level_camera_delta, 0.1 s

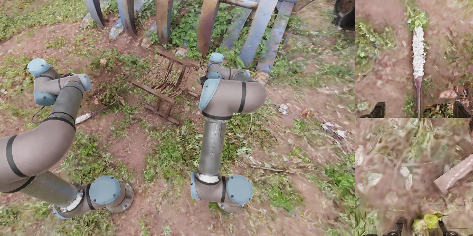R 176 1058 799, -10 99 -14, -39 9 92, 45. L -590 860 626, 2 99 13, -50 -11 86, 88. Camera 1075, -2 86 51, 100 2 0

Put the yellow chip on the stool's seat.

R500497500501500500460 L500500500500500500499
